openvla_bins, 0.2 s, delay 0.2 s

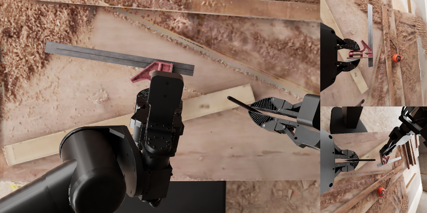R 192 10 769, -61 -18 77, 35 -94 5, 7. L -1 -18 788, 4 -46 89, 99 16 4, 34. Camera 860, 4 -5 -100

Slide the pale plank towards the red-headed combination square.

138 132 131 126 146 114 0 113 111 135 129 127 113 0
